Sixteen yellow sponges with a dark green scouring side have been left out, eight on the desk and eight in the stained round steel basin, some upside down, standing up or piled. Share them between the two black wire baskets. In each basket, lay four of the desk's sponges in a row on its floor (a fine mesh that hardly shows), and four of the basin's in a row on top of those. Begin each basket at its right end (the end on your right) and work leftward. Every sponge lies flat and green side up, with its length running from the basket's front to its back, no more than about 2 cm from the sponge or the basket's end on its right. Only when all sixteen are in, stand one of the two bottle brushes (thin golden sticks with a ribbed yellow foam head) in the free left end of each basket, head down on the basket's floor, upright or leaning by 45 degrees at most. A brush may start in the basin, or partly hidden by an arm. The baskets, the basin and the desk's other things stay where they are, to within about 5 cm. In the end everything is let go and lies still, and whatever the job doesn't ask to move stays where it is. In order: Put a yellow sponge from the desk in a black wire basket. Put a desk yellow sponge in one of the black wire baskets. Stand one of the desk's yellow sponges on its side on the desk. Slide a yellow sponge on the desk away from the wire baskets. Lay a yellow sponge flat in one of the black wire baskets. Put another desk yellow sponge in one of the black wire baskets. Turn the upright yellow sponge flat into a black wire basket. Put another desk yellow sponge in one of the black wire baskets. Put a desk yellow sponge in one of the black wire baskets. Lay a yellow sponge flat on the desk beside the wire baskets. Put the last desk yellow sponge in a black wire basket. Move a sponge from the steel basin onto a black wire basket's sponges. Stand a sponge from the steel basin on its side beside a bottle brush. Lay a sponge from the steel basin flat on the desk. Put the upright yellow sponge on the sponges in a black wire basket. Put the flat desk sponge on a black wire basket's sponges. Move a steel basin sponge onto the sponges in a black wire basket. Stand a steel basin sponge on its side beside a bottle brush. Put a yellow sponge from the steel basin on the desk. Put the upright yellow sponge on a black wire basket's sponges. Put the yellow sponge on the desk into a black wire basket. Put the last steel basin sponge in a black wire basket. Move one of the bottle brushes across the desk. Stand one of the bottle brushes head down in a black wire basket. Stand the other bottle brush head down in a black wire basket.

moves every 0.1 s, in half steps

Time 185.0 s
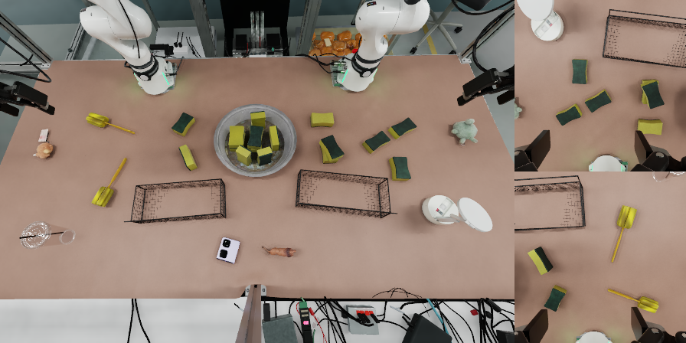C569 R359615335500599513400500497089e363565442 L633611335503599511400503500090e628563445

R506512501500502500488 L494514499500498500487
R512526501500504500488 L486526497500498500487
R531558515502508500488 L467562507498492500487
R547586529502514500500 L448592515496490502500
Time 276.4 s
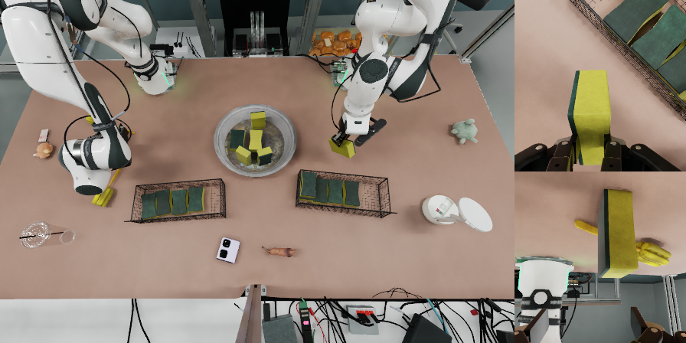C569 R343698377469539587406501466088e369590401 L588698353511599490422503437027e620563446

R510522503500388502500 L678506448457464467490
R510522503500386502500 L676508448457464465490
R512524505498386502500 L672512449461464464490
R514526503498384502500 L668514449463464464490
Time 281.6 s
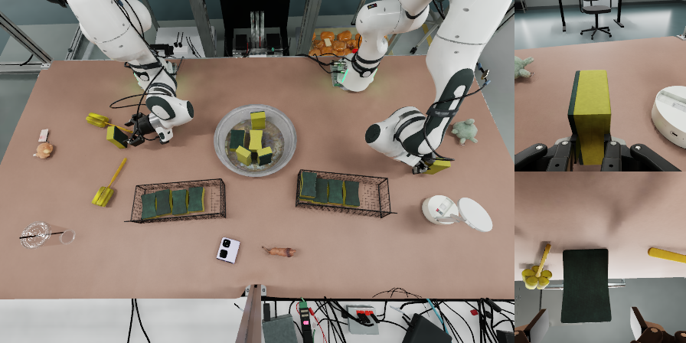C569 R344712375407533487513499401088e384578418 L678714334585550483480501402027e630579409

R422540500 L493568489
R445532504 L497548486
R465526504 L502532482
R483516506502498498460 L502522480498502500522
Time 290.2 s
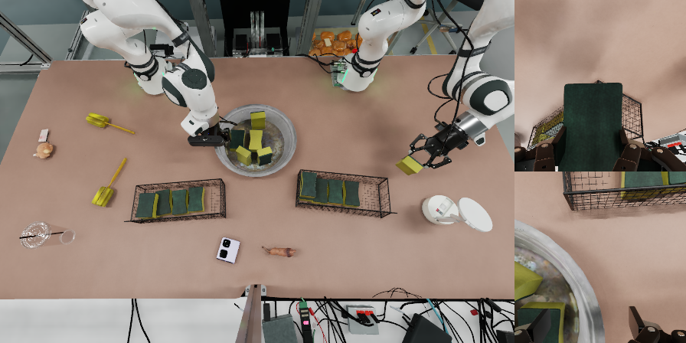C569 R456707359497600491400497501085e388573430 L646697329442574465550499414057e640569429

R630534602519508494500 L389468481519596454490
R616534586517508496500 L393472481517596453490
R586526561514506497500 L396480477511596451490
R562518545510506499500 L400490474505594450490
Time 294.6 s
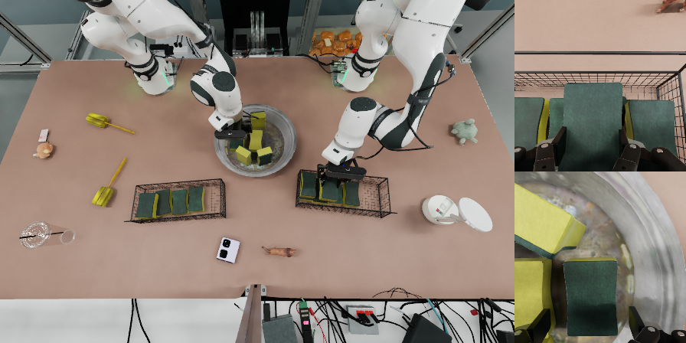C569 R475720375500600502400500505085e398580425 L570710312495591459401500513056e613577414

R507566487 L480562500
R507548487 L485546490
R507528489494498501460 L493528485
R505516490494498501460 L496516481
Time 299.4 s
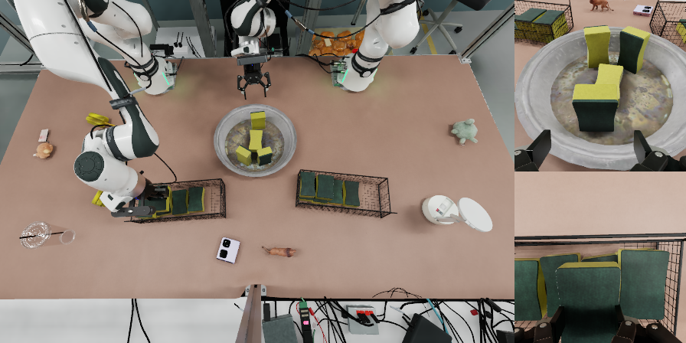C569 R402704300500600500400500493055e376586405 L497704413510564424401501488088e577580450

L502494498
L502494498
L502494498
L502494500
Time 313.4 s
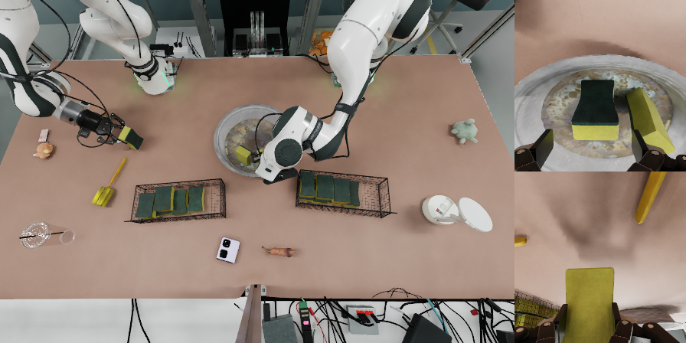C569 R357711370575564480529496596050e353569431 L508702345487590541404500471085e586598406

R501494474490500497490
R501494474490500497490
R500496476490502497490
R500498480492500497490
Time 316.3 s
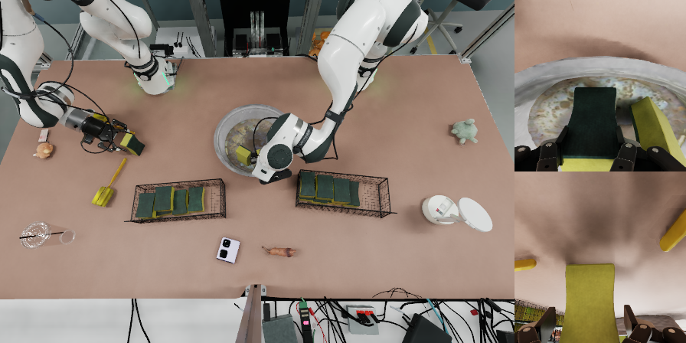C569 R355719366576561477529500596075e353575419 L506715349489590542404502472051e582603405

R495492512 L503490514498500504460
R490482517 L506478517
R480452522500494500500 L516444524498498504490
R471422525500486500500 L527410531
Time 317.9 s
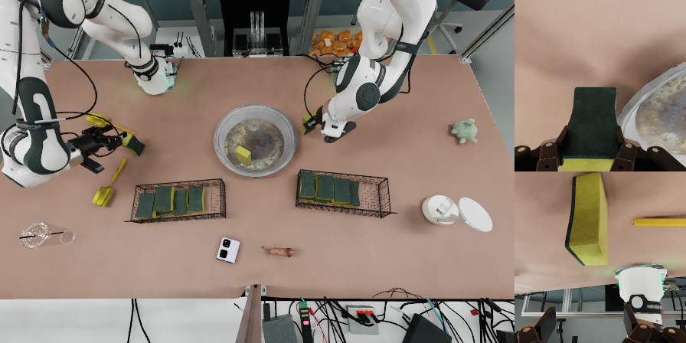C569 R358692370536549579409503540075e362587403 L558699382479590538417504445051e616565440

R504514476514382505500 L589550571493486507490
R505516472512382505500 L563532553493490507490
R507520473511382507500 L535510534491494507490
R509520475511384509500 L520498520493496507490
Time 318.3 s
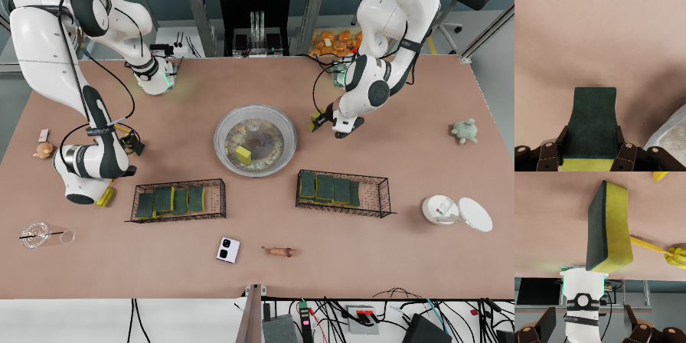C569 R360694368485545588402502482075e374593399 L567706389478590537420504440051e620564443

R511522475511384511500 L513490513493498507490
R511526473509384511500 L509488511493498507490
R510530477507384511500 L509490511493500507490
R510530481505386511500 L511490511493500507490
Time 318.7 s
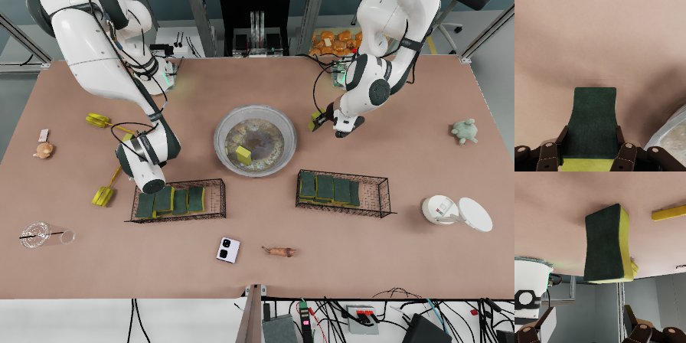C569 R364698364437538568427501431075e386594401 L567706390477590536420504440051e620563444

R507524489503398508500 L511490513493500507490
R505514494501410506500 L511490513493498505490
R498500500500432504500 L511490511493498505490
R494494499498450502500 L509490509496500504490
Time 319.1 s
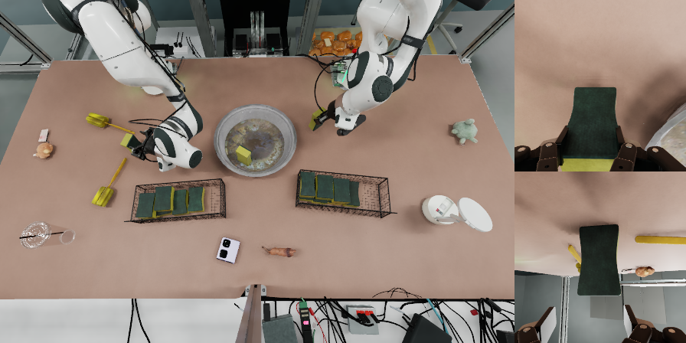C569 R367702364414533538460502408075e393591407 L568705391475591534420501440051e622563446

R490490497496468500500 L506492505
R489490493496480498500
R491490491496486498500
R493492489496488500500 L496504496
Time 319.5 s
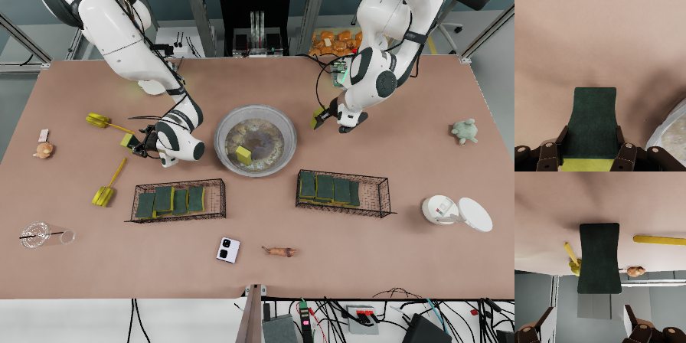C569 R367702365411533532466502406075e393588409 L569704392474591533420500440051e624562449

R493494489496488500500 L496506496
R493494489496488500500 L496506496
R497494494496490500500 L496506496
R498494498498494500500 L496506496
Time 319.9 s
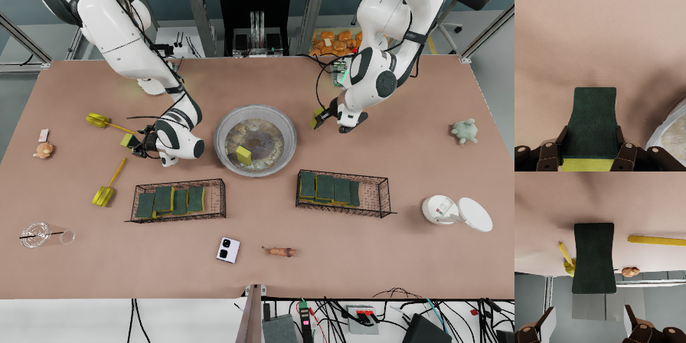C569 R366702364410534528470501405075e393587410 L569704392474591533420500440051e624562449

R500494498 L496506496
L496506496
L496506496
R498502498 L496504496
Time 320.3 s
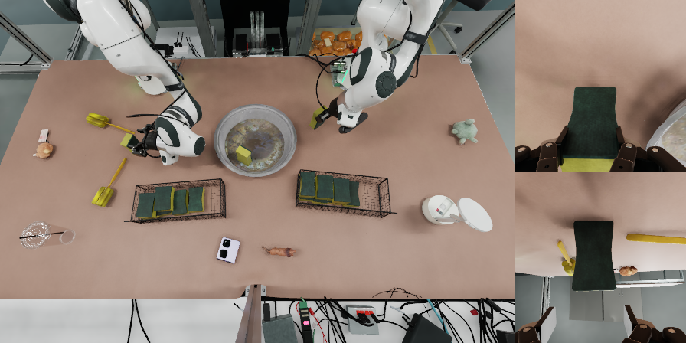C569 R366701364410534527471500404075e393586412 L569704392475591534420500440051e624562449

L496504496
L498502498
hold
R502504498
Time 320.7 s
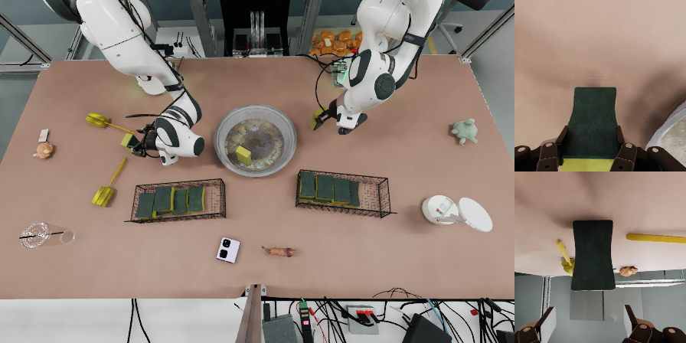C569 R365701364410534527471500404075e393586412 L569705391475591534420500440051e623563447

R502504498
R502504498
R502504498
R502504498
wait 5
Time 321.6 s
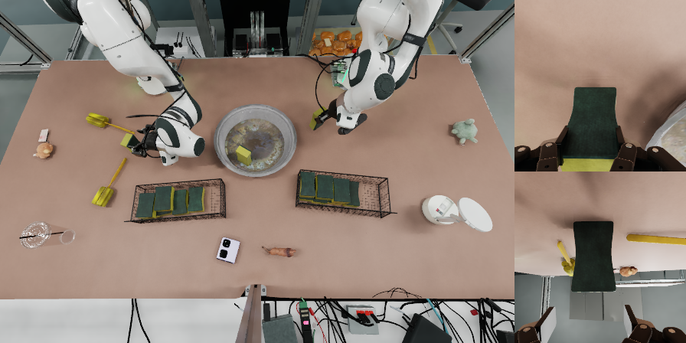C569 R366701364410534527471501404075e393587411 L569705391475591534420500440051e623563447

hold
hold
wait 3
R494510499 L498514496502498502490
R488522497 L497530490
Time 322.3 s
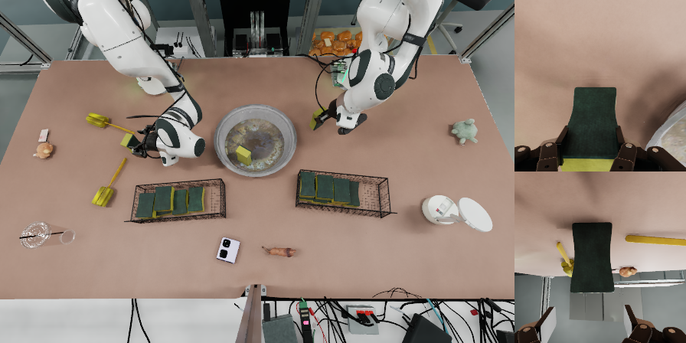C569 R366702363410534527471501404075e394587411 L569705391475591534420500440051e622563447

R474548499 L501548486504498502490
R462572502 L506564483506498503490
R455580505 L508564483
R451580509 L508556481
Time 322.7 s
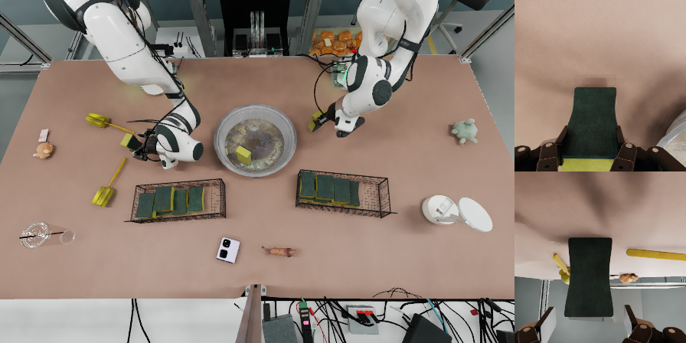C569 R362710363410534528471502404075e395591407 L569711392474590536420500440051e620564443

R455568511 L506538481
R461556512 L504522482
R471538511494500499500 L504514484500498502527
R479526510494500499500 L505510486500498502527
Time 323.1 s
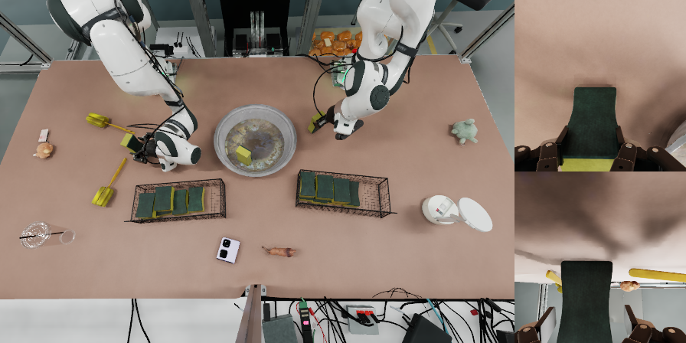C569 R357718364410533528471503404075e395596403 L569713391474590536419501441054e618565440

R485512511494500499460 L505508486500498502527
R489506511494500499460 L505508486500496502520
R491502511494500497460 L507508489500496502505
R491502511494500497460 L507508489
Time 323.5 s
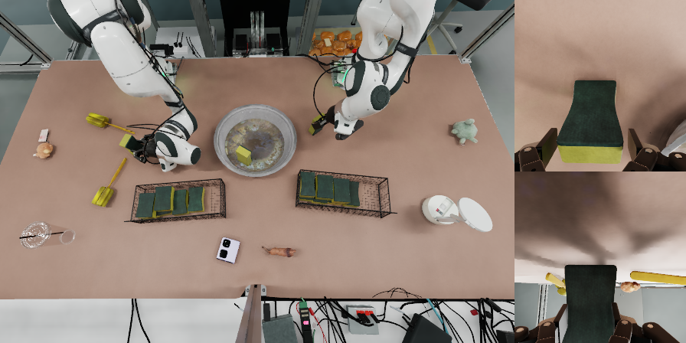C569 R357719365410532529471503404049e395596403 L569713391474589536420500440077e618565440

R491502511494500497460 L511498491
R491500511494500497460 L512490497
R492488515492500497460 L515458495511500507500
R492476519494500497490 L515428493521500514500
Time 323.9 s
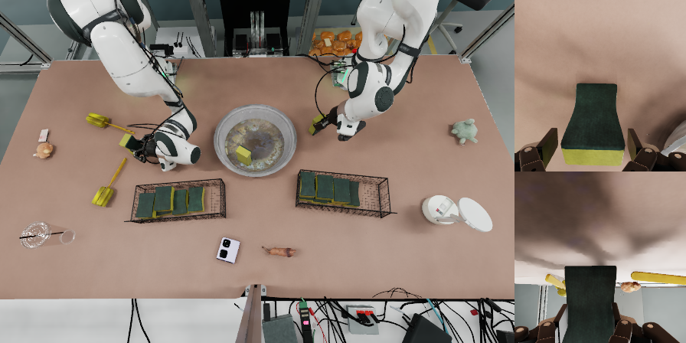C569 R356719365410533528471501404049e395595404 L571712390472588538421500439077e619565439

R505442511493504491490 L518408486539502528500
R517412496493510485490 L518398480550500539500
R543388470487522469490 L517426474559500548500
R563372452484536456490 L513464469567500551500
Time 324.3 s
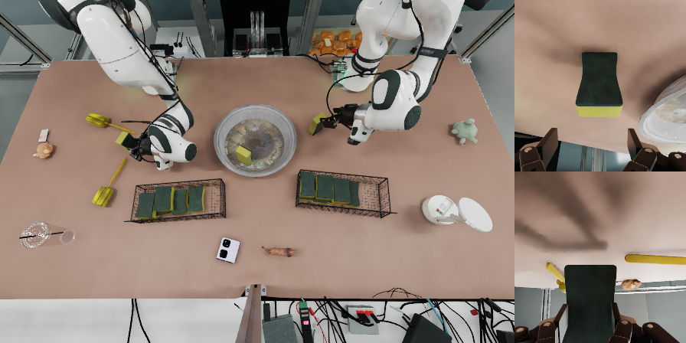C569 R358710363414540530466498406049e391589408 L574696388454569556421498439077e621567434

R588388431476548441490 L505514466564502545500
R604408412471554433490 L498548462560504538500
R613440401465558432490 L493556469547506527500
R618468393461558432490 L494544479536506518500
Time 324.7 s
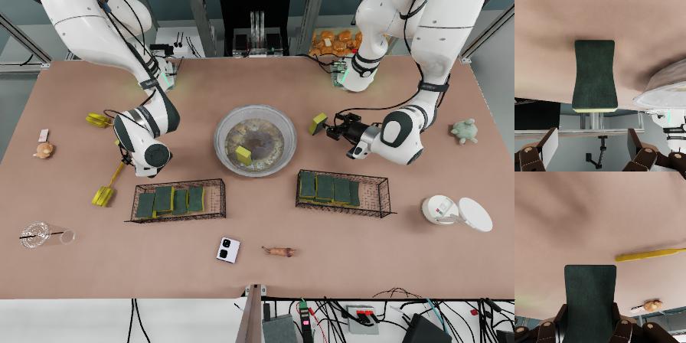C569 R372697350441570540442496419049e382580414 L575700384443542571422498438077e616578412

R620490388456556437490 L493522491523506510500
R622500386452558441490 L494500499514504505500
R627506382445560448490 L496486504508504501500
R629506381443560452490 L495482506
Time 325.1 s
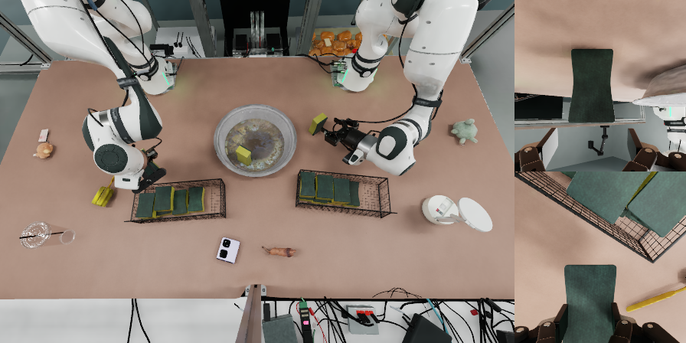C569 R388698331475593528420497440049e378579414 L575704382443535574421498439077e614585404

R629508383438560457490 L497482508
R628508387436560459490 L499484510
R621514398435560465490 L499486512
R616516407435558469490 L499488510
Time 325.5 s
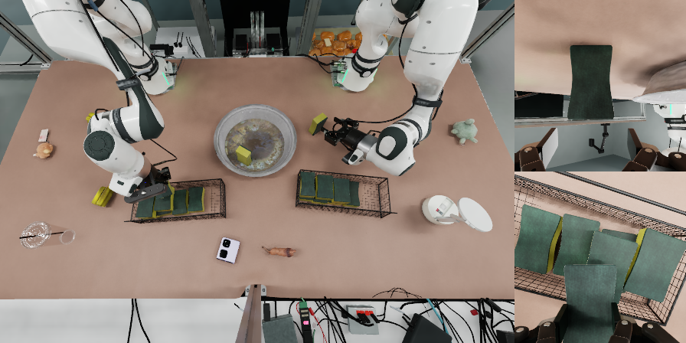C569 R405701310498600496406497467049e378579414 L574703383443534574420498439077e614585404

R602514426442552476490 L501490508
R591512441450544483490 L503492506
R564508460465532490490 L505494507
R541508468474524495490 L508496505
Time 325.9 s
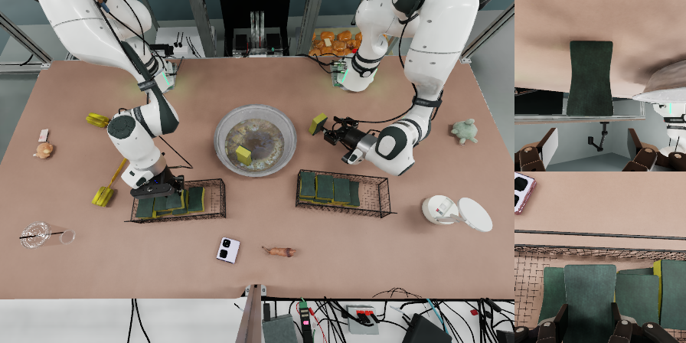C569 R418702302503596471401500488049e382579415 L574702383443533575421500439077e614585404

R520506478486514499490 L507498507
R508502485492508499490 L507500507
R503500488 L505502507
R501500492 L503502506
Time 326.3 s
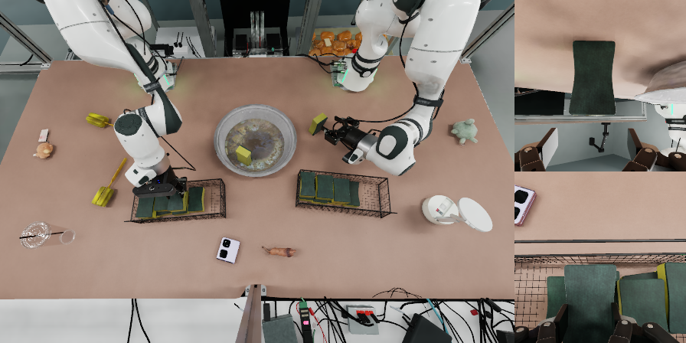C569 R419703300503594467400500492049e383580415 L575701383444534575420501440077e615584405

R503500494 L501502506
R505502494 L500502504
R505502494 L500500504
R504502496
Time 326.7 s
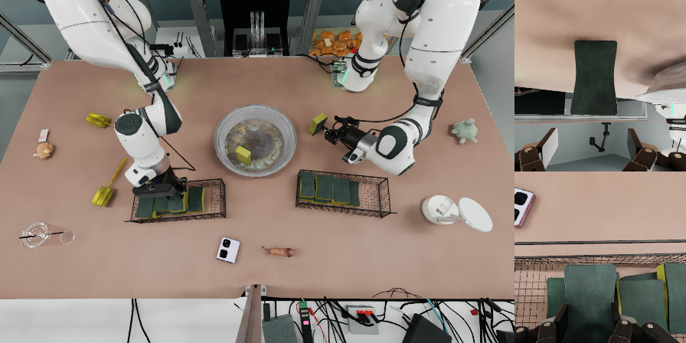C569 R419703300503594466400500493049e384580415 L575701384444534575420501440077e615584405

R504502496
R502502496
R500500496
R500500496
R500498496
R500498496
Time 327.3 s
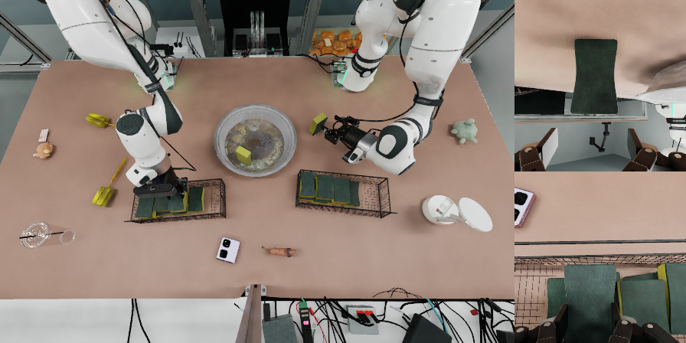C569 R420703300502594466400500493049e384580415 L575701384444534575420501440077e615584405

hold
hold
hold
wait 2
R498512498 L494518499
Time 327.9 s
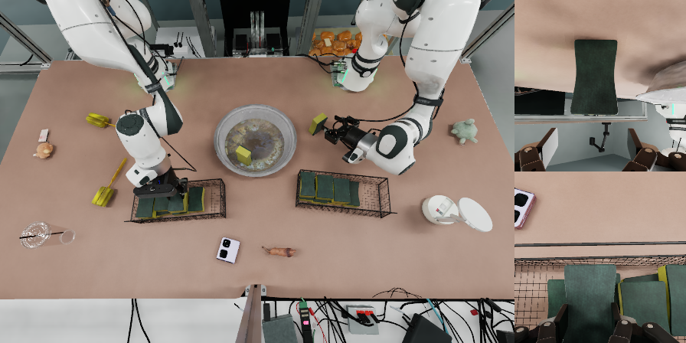C569 R420703299502594466400500493049e384581414 L575701384444534575420501440077e615584405

R498524496 L488534501
R496544498 L479558512
R494560497 L472578521500502502500
R490562497 L469584525
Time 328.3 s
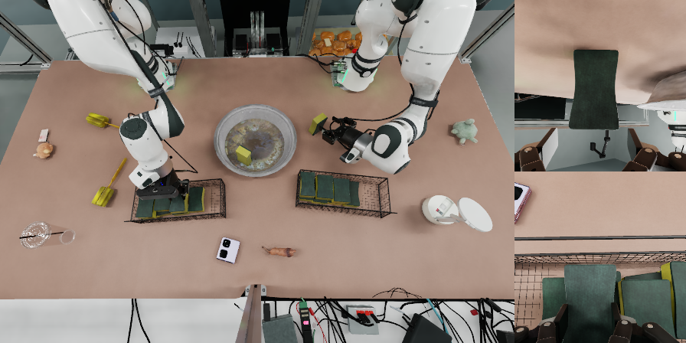C569 R419709300502594467400499493049e385583412 L573707386445536575419501441077e614585404

R488556497 L467580525
R488540497 L470564517503498506500
R490524497 L473548509503496506500
R494508499 L480530502502496504460
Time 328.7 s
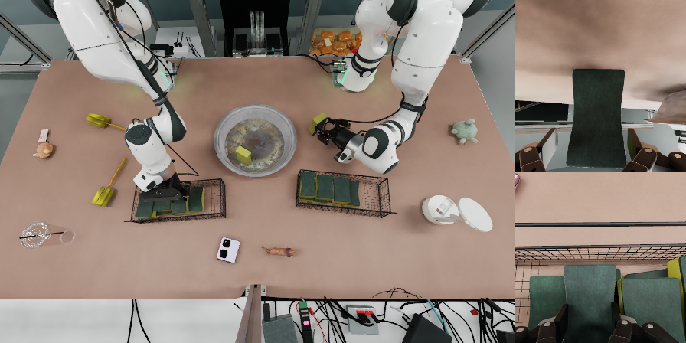C569 R418716300502594466400499493049e387586409 L572714390447535577418502442077e612589401

R494500501 L482520496502496504460
R494498501498500498514 L484514494500496504460
R494498503498500498514 L484512494500496504460
R500496504498500498514 L484512494500496504460
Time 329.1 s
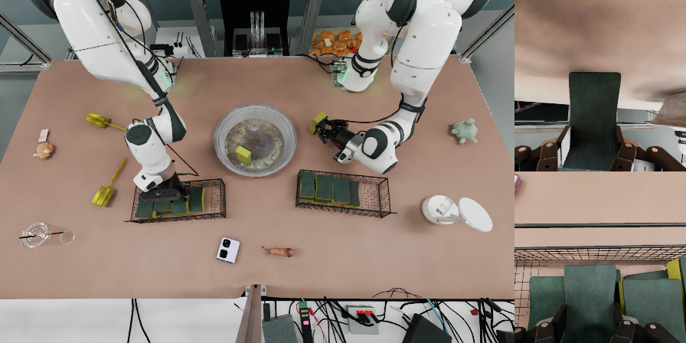C569 R418715299502594466400499493058e387586409 L572715390447535577418502442050e612589401

R503498506498500498510 L486510497500496504460
R503486512 L488502499500496504460
R500476518500498498500 L494492501
R509448529506488501500 L504464484492502497490
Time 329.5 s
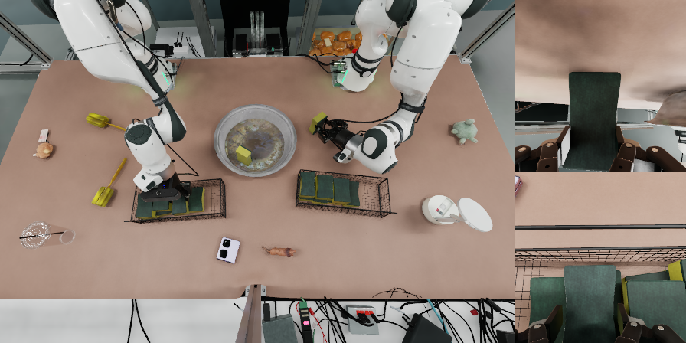C569 R419715299502594466400499492063e386585409 L571715390446535577418501442050e612588401

R518420538514478501500 L512436465485506492490
R540406558528456505500 L529412429466518480490
R557400572540438506500 L549400398453528469490
R574418582549422511520 L558400369439534464490
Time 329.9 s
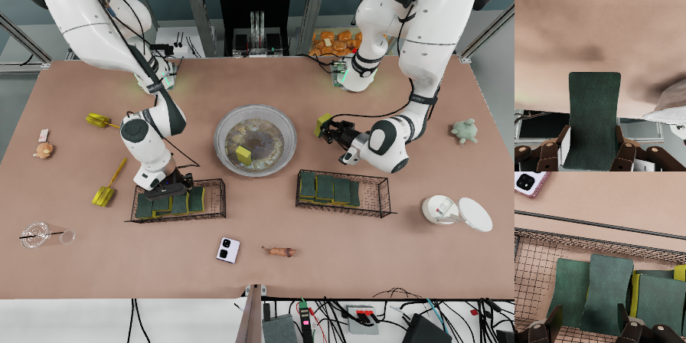C569 R424704305502598479404496472063e384582413 L576705381456551574414499450050e613581409

R586438587555412516520 L559408353431536463490
R596462586554406524519 L562428348429538465490
R602478583553404528506 L562448346429538467490
R603492573548402537500 L562470346429540471490
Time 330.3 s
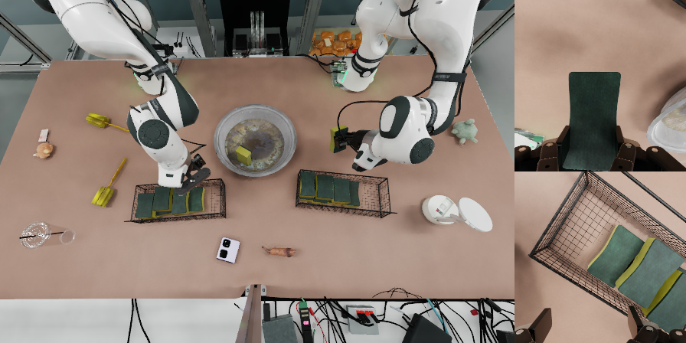C569 R436696319491599504427496432083e387584412 L585694358480582553405498468050e615573420

R604500567544402543500 L562484344428540475490
R606504565537402548500 L561502337428540480490
R608504563531402549500 L561514333425542484490
R606504563525402553500 L565528342427542488490
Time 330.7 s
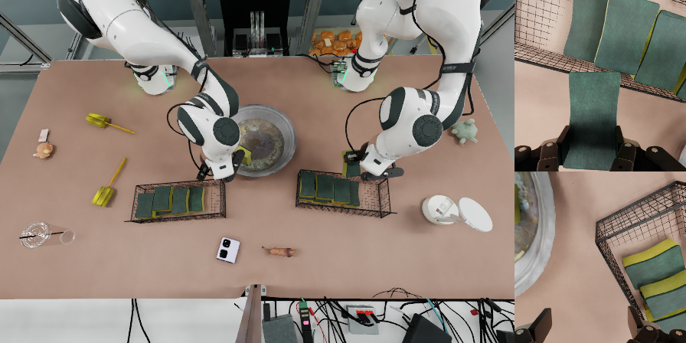C569 R450696330460591508469495405083e402595408 L593694331496598518401498488050e616571424

R604504565520402556500 L565538354428542493490
R602506565512404560500 L560540382438538496490
R602510563506404559500 L557540399448532497490
R600512565498406558500 L546534428464524496490
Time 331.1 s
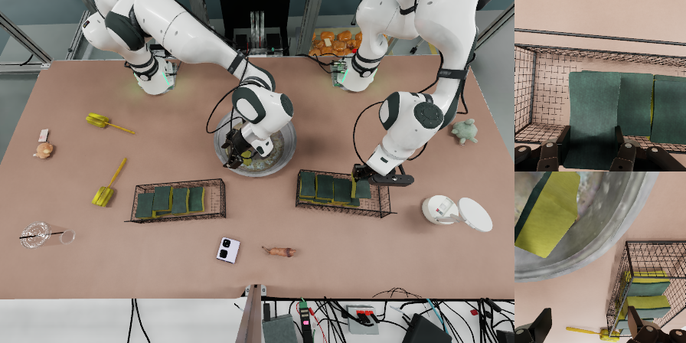C569 R466698339435574482520494402083e419606415 L601699313497599484400498507050e617571423

R596512568492406559500 L534530445476518496490
R587512569486408557500 L517522468488510497490
R577512572480410556500 L506516481494506499490
R560510564479420548500 L499512490
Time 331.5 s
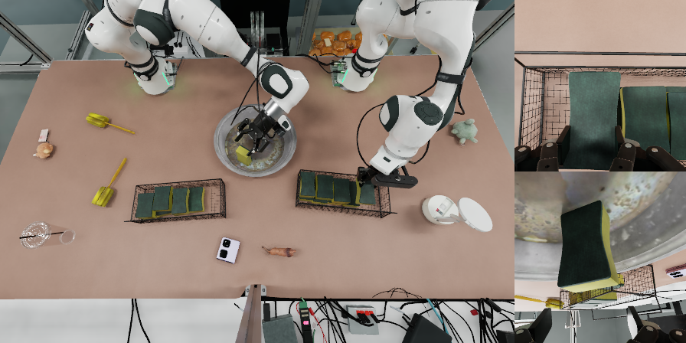C569 R483700349435550443563494423083e430610427 L604700309497597475401500512050e617572421

R544510557480430540500 L499512494
R522506538487448529500 L500510496
R505502527492464521500 L500510496
R491496513499480512500 L500510496
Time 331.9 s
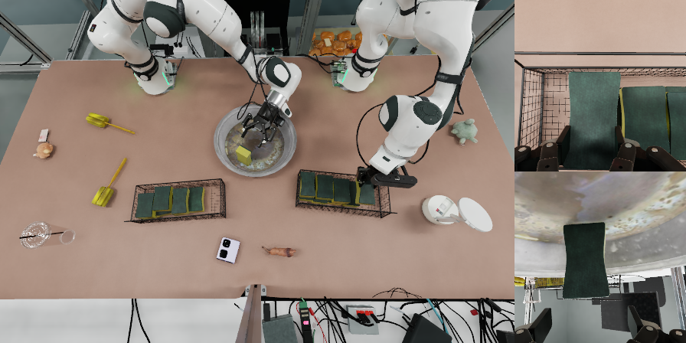C569 R490703356447534422582498443083e433610434 L604700309497597475401500512050e617572421

R483490506501490506500 L500510496
R481488504504496502500 L500510496
R481488504506496503500 L501508494
R483490508506496503500 L501508494
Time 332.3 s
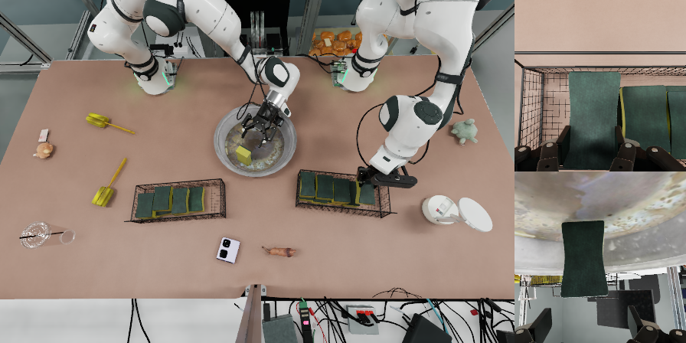C569 R490702355448533421583498445083e433610435 L604701309497597475401500513050e617572421

R483492508506498503500 L499508494
R481494508506498503500 L499506494
R483498506506498503500 L497502494
R487504505 L499498492
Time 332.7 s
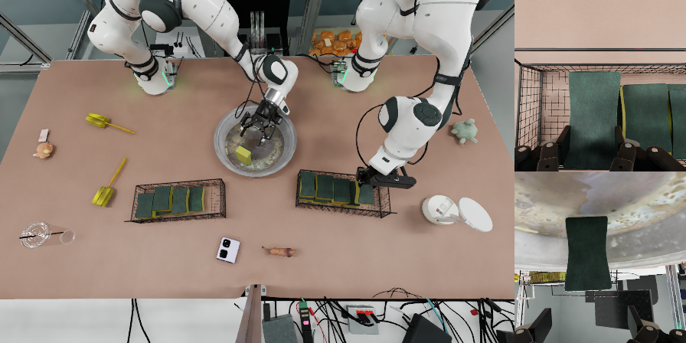C569 R489700356450533420584499446083e431607435 L604702309497597476401500513050e617572421

R490508503 L499496492
R496508502 L499498494
R498508500
R502504500
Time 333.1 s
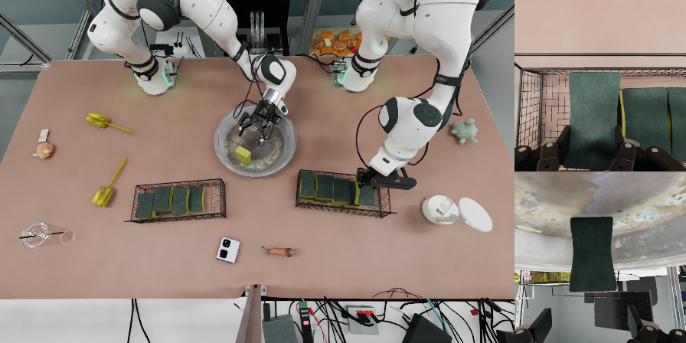C569 R487701356450534420584500446083e431605435 L604702308497597475401500513050e616572420

R504504500
R504504502
R504504502
R504502502
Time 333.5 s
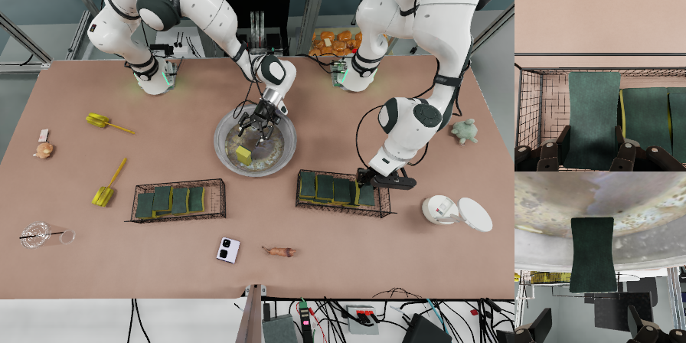C569 R487701356449534421584500446083e431605435 L604702308497597476401500513050e616573420

R504502502
R504502500
R504502500
hold
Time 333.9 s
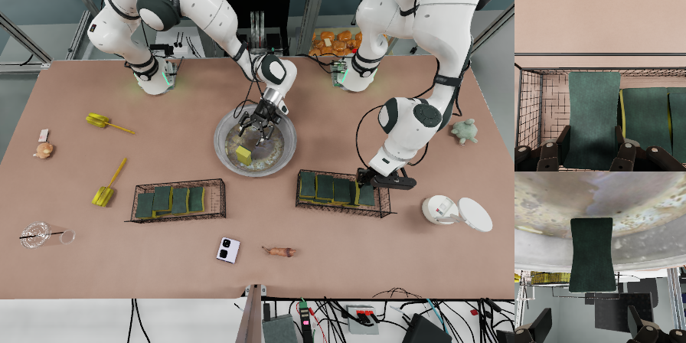C569 R488701356449535421584500446083e431605435 L604702308497597476401500513050e616573420

hold
R500504500
R500504500
hold
hold
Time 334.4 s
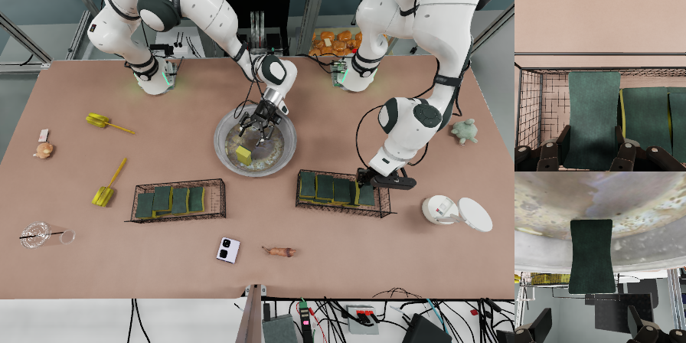C569 R488701356449535421584500446083e431606435 L604702308497597476401500513050e616573420

hold
hold
R498496500
R498496500
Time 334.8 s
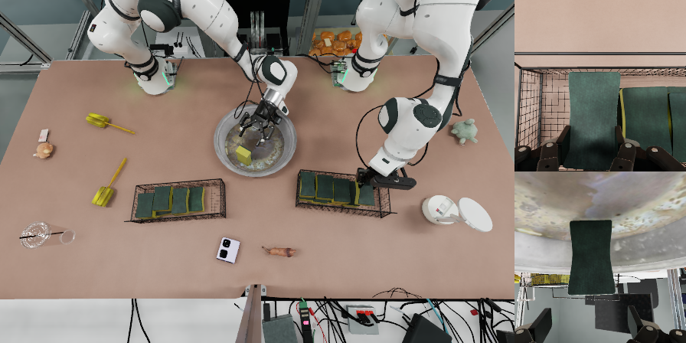C569 R488701356449535421584500446083e431606435 L604702308497597476401500513050e616573420

hold
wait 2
R499512492 L500512498496500500490
R500524482 L500526498494498501490
R495546471 L500550504486498501490
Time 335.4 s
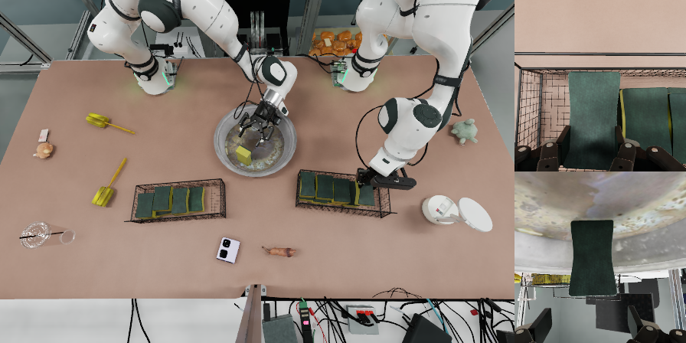C569 R487702356448535422584501445083e431607434 L604702308496597475401499512050e616573419

R490562461 L499572510480500502490
R490566459 L496580518482500502490
R492562459 L494576519486502501490
R499542466494496497500 L499554514492502499490
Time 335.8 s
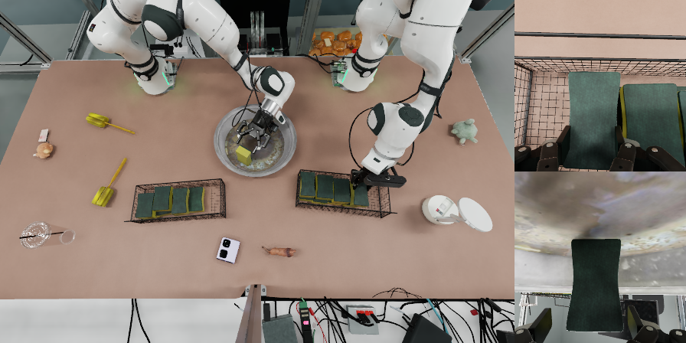C569 R484712352446535424583504444083e432612431 L603713310496595468401499511050e614576415

R505526474492494495500 L499532508494502499490
R510512483492494495460 L502514504
R511504487492494495460 L504504504
R511498489492494495460 L503500506496502500519
